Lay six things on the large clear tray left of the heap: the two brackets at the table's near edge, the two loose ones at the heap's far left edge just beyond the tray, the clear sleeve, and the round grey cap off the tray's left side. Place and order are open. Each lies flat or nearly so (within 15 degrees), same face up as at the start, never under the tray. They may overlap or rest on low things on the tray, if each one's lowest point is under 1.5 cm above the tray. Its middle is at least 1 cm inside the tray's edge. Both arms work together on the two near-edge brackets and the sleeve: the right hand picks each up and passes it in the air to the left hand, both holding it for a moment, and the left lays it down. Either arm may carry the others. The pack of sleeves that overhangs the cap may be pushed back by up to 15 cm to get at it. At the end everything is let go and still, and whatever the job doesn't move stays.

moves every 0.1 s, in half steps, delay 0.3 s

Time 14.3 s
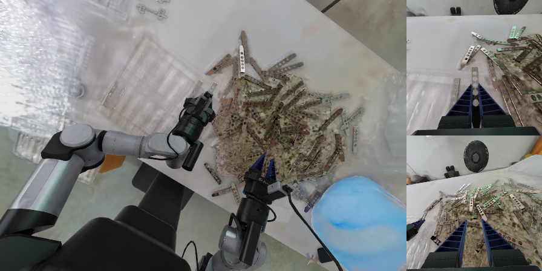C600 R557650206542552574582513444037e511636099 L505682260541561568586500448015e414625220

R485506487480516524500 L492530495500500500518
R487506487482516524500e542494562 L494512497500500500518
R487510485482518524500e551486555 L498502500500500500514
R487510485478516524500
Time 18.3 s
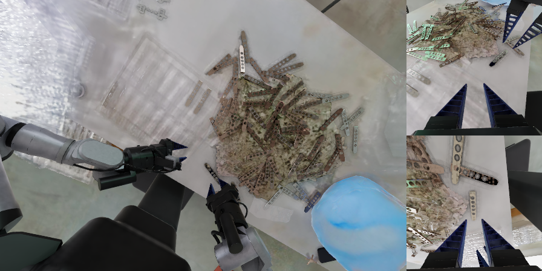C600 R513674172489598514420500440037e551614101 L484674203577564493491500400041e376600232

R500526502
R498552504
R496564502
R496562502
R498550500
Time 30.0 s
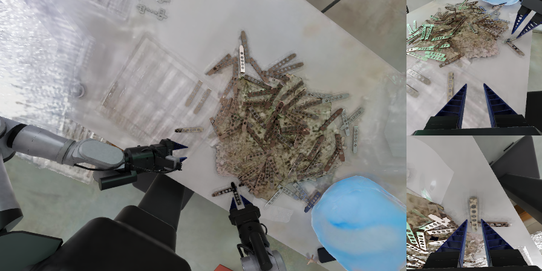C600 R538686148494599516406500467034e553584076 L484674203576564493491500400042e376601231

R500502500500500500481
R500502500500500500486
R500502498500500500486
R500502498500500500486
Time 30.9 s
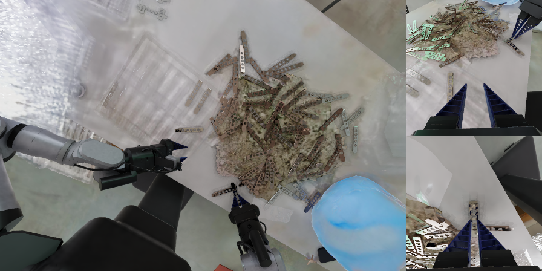C600 R539687147494599516406500466015e553585075 L484674203576564493491500400042e376601231

R500492500
hold
hold
hold
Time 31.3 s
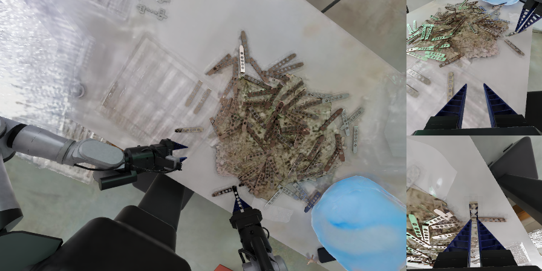C600 R539681148494599516406500466015e554579075 L484674203576564493491500400042e376601231

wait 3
R485498513500490500490
R468498523500482500490
R450496538502472502490
R444496545500466500490
R461496535500478500490
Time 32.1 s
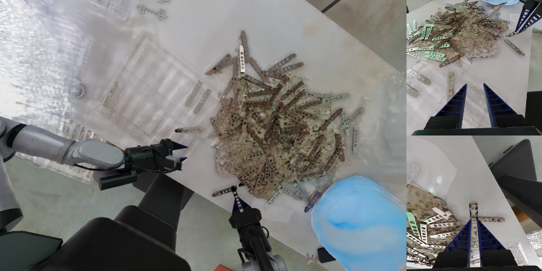C600 R537681149494599516407500462015e555581077 L484674203576564493491500400042e376601231

R459496534502476500490
R449498535500468500490
R459496532502476502490
R463496535502476500490
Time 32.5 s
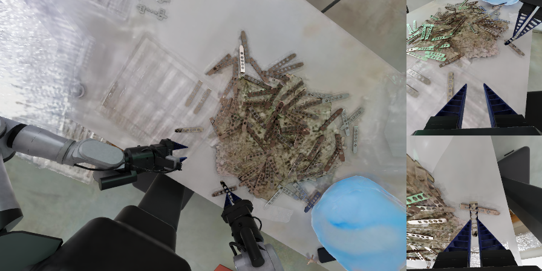C600 R528680156491599514416500445015e556591083 L484674203576564493491500400042e376601231

R452498538500468500490
R461496533502476500490
R467498535500476500490e493542552
R460500544500468500490e491550574
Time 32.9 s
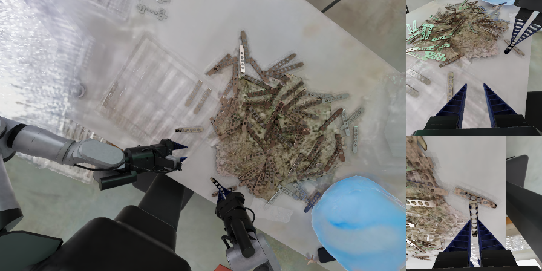C600 R518679162488599512429500429015e556600092 L484674203576564493491500400042e376601231

R456496562500464500490
R464498563500462500490
R480498544500476500490
R490500545500482498490
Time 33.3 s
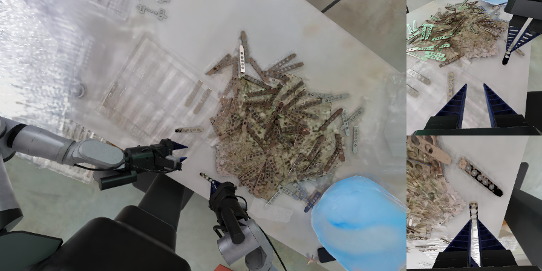C600 R510679171485598509446500416015e556609104 L484674203576564493491500400042e376601231

R489502559500474500490
R489500557500476500490
R497500558498478498490
R498500564498474500490
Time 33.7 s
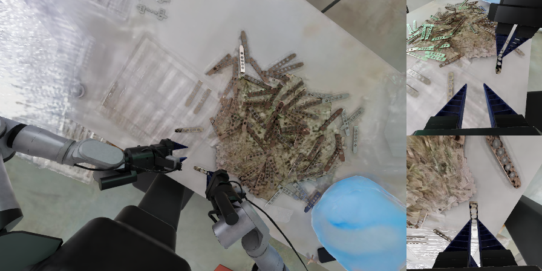C600 R506678181484598507464500407015e554613120 L484674203576564493491500400042e376601231

R502500562500478500490
R503502551500482498490 L512508499
R500502542500484498490 L524514498
R500500526500490500490 L518510500
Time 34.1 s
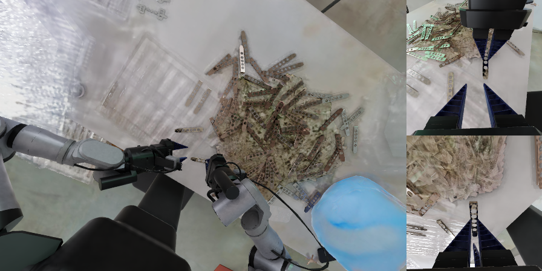C600 R504678194482598503482500402015e552613134 L484674203576564493491500400042e376602231

R501500508e505484514 L516510499
Re507486507 L520512498
L520512498
L514510501
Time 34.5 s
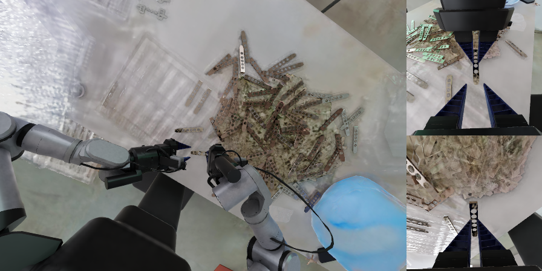C600 R504678201482598502491501400015e550612142 L488676202576564493491500400042e379604231

L508506501
L508504501
L508506499
L510508499
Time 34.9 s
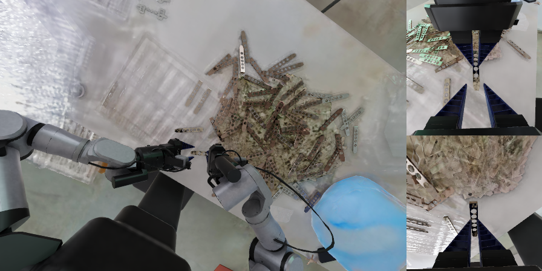C600 R505678201482598502491500400015e551610142 L491678202576564493491500400042e382607231

L510508499
L510506501
Re506490505 L504502500500500500460
Re506490505 L500500500500500500460
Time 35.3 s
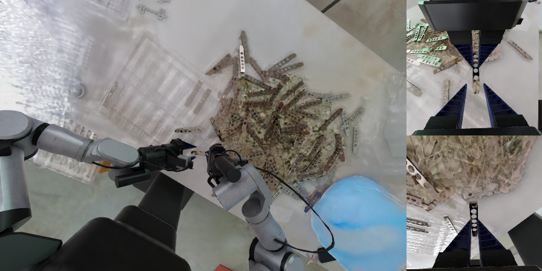C600 R505678201483598502491500400015e551610142 L493679202576564493491500400042e384608231

L500500500500500500473
L500500502500500500486
L500500502500500500486
L500500502500500500486
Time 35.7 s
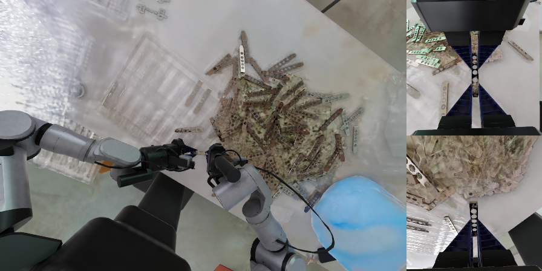C600 R504678201482598502491501400015e552609143 L494679201576564493491499400015e385609231

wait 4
R500502498498500500520
R500502498498500500520
R500500500500500500516
R495498506
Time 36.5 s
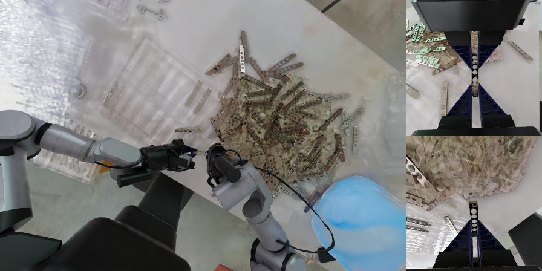C600 R505678201482598502491500400016e552609143 L494679201576564493491499400015e385609231

R498498504
hold
hold
hold
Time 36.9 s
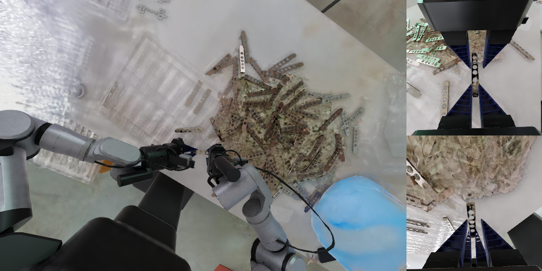C600 R505679200483598501491500400033e552609143 L494680202576564493491500400015e384608231

hold
R514480495 L474502504
R531458489500502498500 L449506509
R547466470497504488500 L436512520500492502490
R546484454496504480500 L439508529500486500490
R547494444496504478500 L437508530498484500490
R528498462497502488500 L460506518498490502490
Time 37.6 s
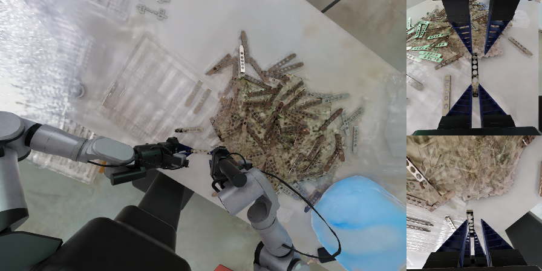C600 R509674198484599501490500400034e554606141 L488680204577564494492500400015e379606230

R528500462497502488540e519472486 L475512512500494502490
R539500449496504482540e524464482 L476516516500492500490
R548498440494504477540 L466526521498490500490
R528498462495502486537 L477518514500494500490
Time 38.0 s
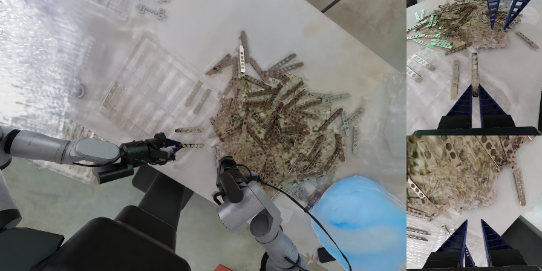C600 R517672190497600500487499401040e558603136 L478681209577564500500500400015e369604225

R528498460495502486525 L487520507
R539498447496504482510e518468480 L496522504
R546500438496504480500e520462476 L494526503
R530500463497502486500 L494518501
